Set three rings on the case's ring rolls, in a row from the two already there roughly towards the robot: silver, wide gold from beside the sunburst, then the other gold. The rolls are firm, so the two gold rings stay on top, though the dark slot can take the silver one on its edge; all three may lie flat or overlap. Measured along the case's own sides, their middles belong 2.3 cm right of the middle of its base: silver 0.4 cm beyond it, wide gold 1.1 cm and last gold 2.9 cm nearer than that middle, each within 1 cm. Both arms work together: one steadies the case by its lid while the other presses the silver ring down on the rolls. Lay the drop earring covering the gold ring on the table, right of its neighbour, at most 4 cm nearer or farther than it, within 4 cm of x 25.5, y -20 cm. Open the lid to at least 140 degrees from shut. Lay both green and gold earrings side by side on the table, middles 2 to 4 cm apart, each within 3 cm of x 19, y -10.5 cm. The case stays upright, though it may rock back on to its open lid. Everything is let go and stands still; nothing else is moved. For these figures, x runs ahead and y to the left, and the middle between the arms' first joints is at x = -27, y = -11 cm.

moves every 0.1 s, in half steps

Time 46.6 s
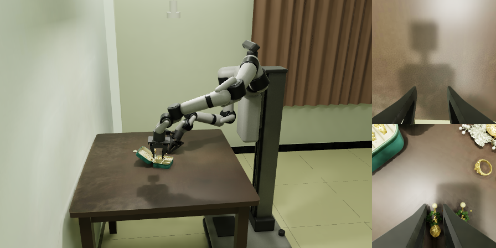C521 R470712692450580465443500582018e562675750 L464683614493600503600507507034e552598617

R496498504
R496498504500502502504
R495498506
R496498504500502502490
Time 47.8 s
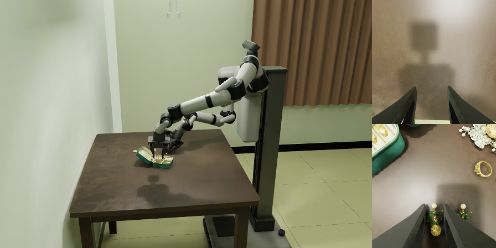C521 R470712692450579465443500582024e562675749 L464683614493600503600507507034e552598617

R500498502500500500505
hold
R498478500
R496458500
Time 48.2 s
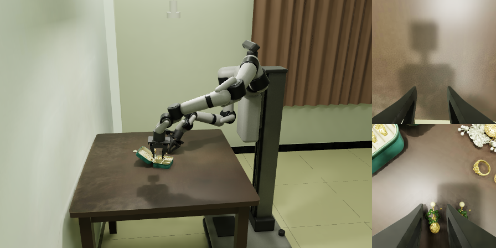C521 R470710693450580466443500582026e560674750 L464683614493600503600507507034e552598617

R456452497500490500510
R422458494502480498510
R390472494504466496506
R367478504506458499500
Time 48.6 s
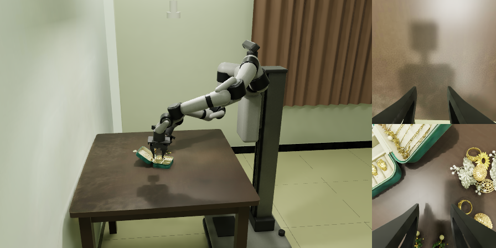C521 R456705689460581458429501570036e544665752 L464683614493600503600507507034e552598617

R374482497506460499500
R387474486506468501500
R417478471502480500500
R437482465500488502500
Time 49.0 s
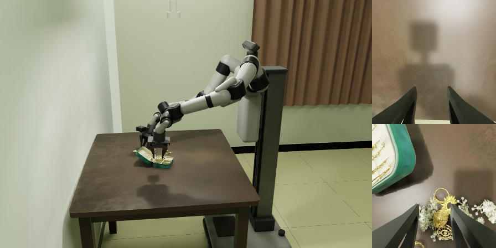C521 R437704687470584455417500555036e525647750 L464683614493600503600507507034e552598617

R466500476
R489516489
R498518498
R498518502
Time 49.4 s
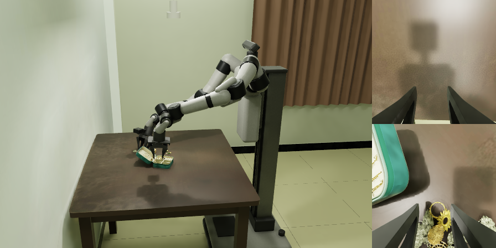C521 R434706685470584454415499553036e522643746 L464683614493600503600507507034e552598617

R498510500
hold
hold
hold
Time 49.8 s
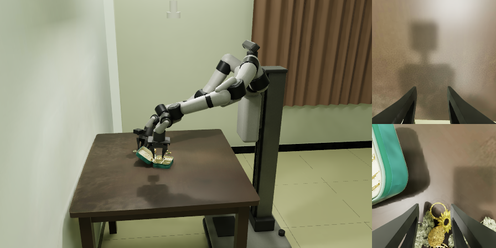C521 R434707685470584454415500553036e523644745 L464683614493600503600507507034e552598617

hold
hold
hold
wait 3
R500504500
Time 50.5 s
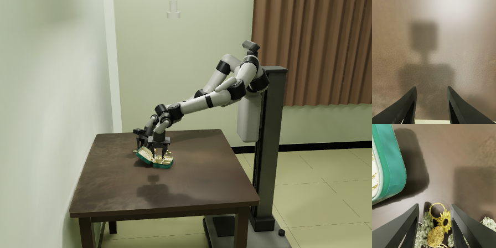C521 R434707685470583453416500554036e523644745 L464683614493600503600507507034e552598617

R500508500
R500510500
R500510500
R500510500
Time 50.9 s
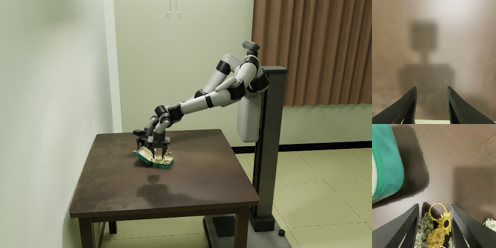C521 R434709685470583453416500554036e523644745 L464683614493600503600507507034e552598617

R500512500
R500510500
R500508500
R498506500
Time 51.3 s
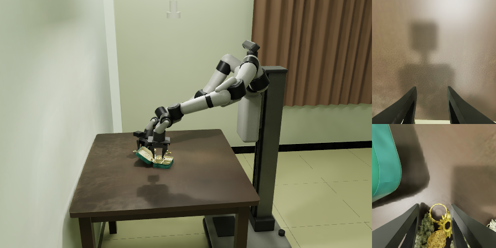C521 R434711685470583453416500554036e523644744 L464683614493600503600507507034e552598617

R498510500
R500508500
R500508500
R500512502
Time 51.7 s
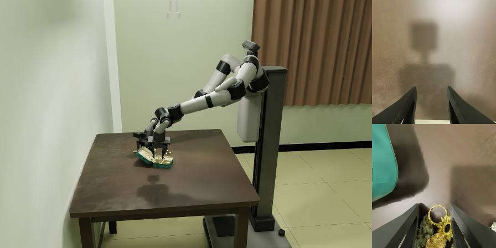C521 R434712684470583453416500554036e523644743 L464683614493600503600507507034e552598617

R502514502
R504514504
R500500500500500500500
hold
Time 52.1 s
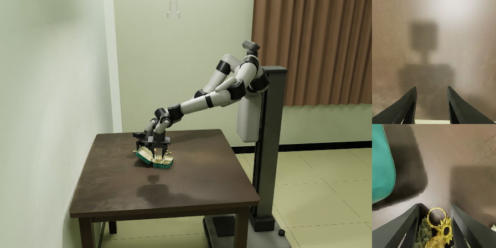C521 R433712684470583452416500554036e522643742 L464683614493600503600507507034e552598617

hold
hold
R500502500500500500480
R500502500500500500480
R500502502500500500490
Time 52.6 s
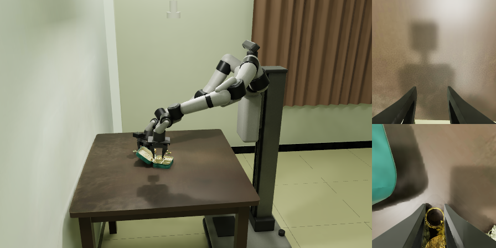C521 R433712684470582452416500554021e522643742 L464683614493600503600507507034e552598617

R500502502500500500495
R500494502500500500495
R500486500500500500495
R500468498500500500505
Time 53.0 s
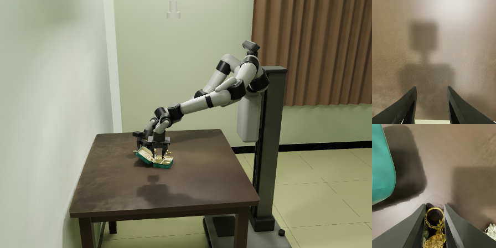C521 R433710684469582452416500555021e522643743 L464683614493600503600507507034e552598617

R502456498
R504470496
R503488494
R506500497
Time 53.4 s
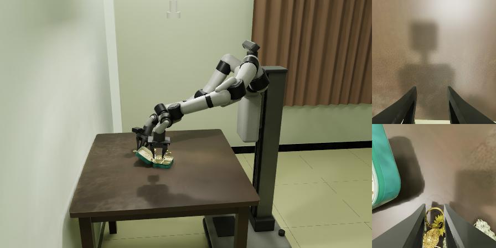C521 R432706685468582452417500555021e522644745 L464683614493600503600507507034e552598617

R507502495
R507500493
R507498493
R505498494
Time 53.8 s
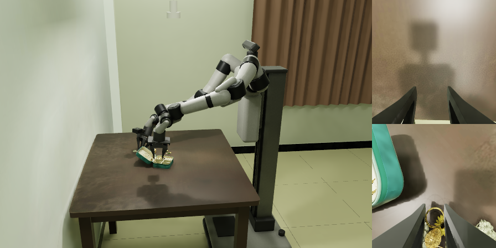C521 R433706684469582452416500555021e523644745 L464683614493600503600507507034e552598617

hold
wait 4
R518486502500498500500
R536472504500496500500
R576476502500486500500
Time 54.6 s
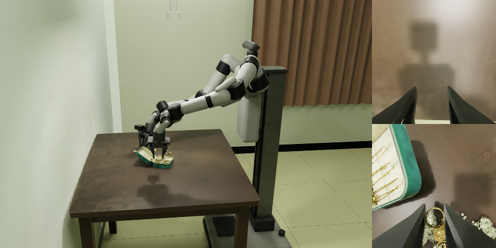C521 R436701683469582451415499553021e524645749 L464683614493600503600507507034e552598617

R612492506502480498500
R630502484502472496500
R622500465504470496500
R594494432502472498500
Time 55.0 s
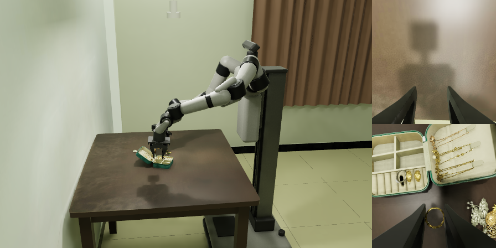C521 R461698677481583448406499534021e530651760 L464683614493600503600507507034e552598617

R570488407500474500500
R541496416500484500500
R526498430500492502500
R508510467
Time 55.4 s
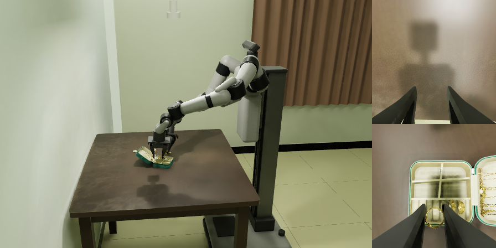C521 R471698663488583446403500523021e529651754 L464683614493600503600507507034e552598617

R501518488
R494520499
R496520500
R496510498
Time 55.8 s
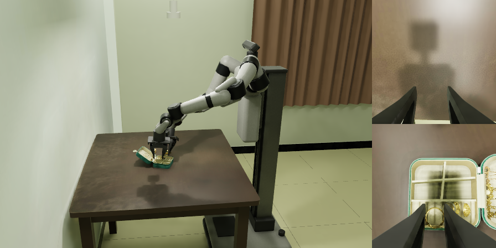C521 R471701663488584447403500523021e529651753 L464683614493600503600507507034e552598617

R496502496
R496500496
R496500496
R496500496
R496502496
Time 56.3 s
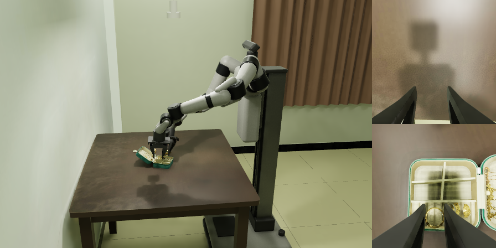C521 R471701662487584447403500523021e530652753 L464683614493600503600507507034e552598617

R496502498
hold
hold
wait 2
R496506500
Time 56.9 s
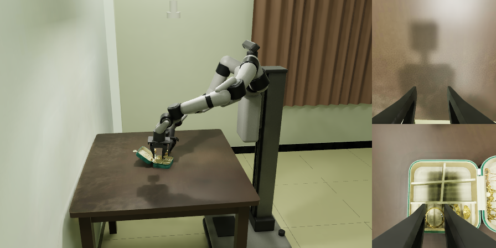C521 R471702662487583447403499523021e530652753 L464683614493600503600507507034e552598617

R496512500
R496514500
R498512500
R498510500
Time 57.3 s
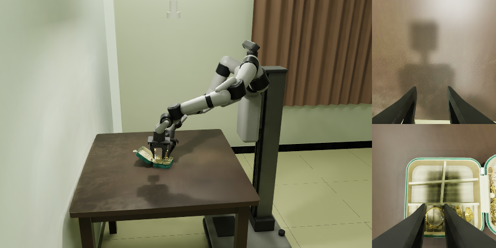C521 R470704662487584447403499523021e530652752 L464683614493600503600507507034e552598617

R498510502
R498506502
hold
R496498502
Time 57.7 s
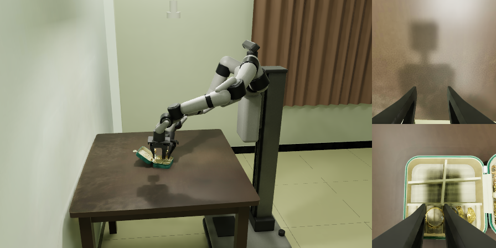C521 R471706662487584447403500523021e530653752 L464683614493600503600507507034e552598617

R496498502
hold
R496498500
R494496499
R494496499
R492496499
R492496501500500500514
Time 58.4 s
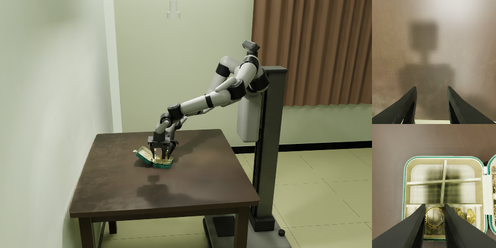C521 R470706662487584447403500523022e530652751 L464683614493600503600507507034e552598617

R494496501500500500505
R494494501
R494496503
R496496504
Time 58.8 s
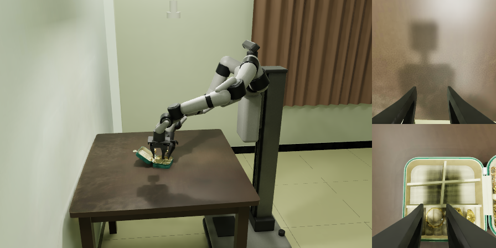C521 R470706662487584447403499523025e530652751 L464683614493600503600507507034e552598617

R496496502
R498496502
R498498502
R498498502
R498480502
R498462502
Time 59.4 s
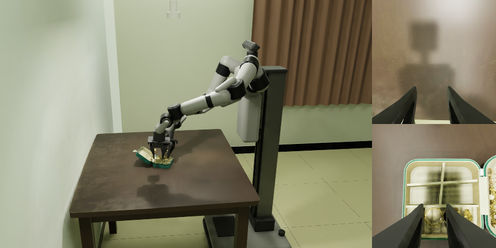C521 R469703661487584447403499523025e529650752 L464683614493600503600507507034e552598617

R483456530510488499500
R469468563521476494500
R456492588538462498508
R465510583546452499508
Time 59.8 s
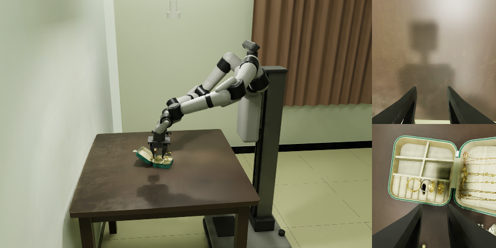C521 R463698674499591459400501505030e521637755 L464683614493600503600507507034e552598617

R469516579548448503505
R464510577546448507500
R466510573545450509500
R466512575543454511500
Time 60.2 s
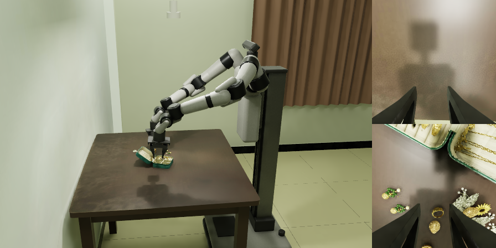C521 R454700689503599489404500471033e516622753 L464683614493600503600507507034e552598617

R471518561527468509500
R481524550515480506500
R495534528508490501500
R504540517506496501500
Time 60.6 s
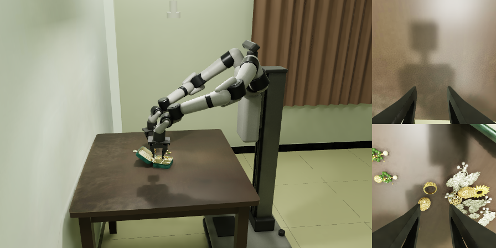C521 R450702698500600499408500460033e516620752 L464683614493600503600507507034e552598617

R510538505
R511530493
R509520493
R506514499
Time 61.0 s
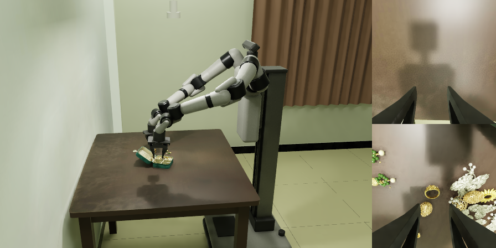C521 R450706698500600500408500460033e516622751 L464683614493600503600507507034e552598617

R506510499
R506510497
R506510497
R504510498
R506508499
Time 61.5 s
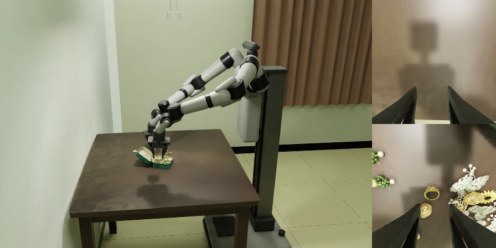C521 R450706698500600500408500460033e516622751 L464683614493600503600507507034e552598617

R504506500
R504506500
hold
hold
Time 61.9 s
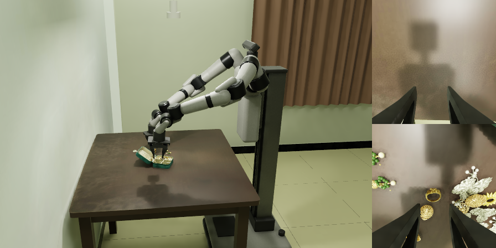C521 R451707698500600500409500459033e516622751 L464683614493600503600507507034e552598617

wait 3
R502502500
R506506499
R508508497
R508508497
R504508500
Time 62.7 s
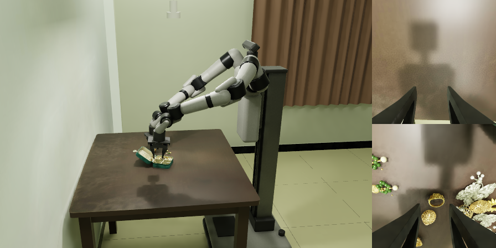C521 R452709697500600500409500459033e516623751 L464683614493600503600507507034e552598617

R502510500
R502512502
R500508500
R500508500
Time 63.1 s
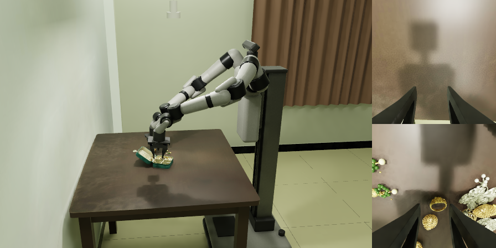C521 R453710697500600501409501459033e516624750 L464683614493600503600507507034e552598617

R498508500
R498510498
R498506500
R496504498
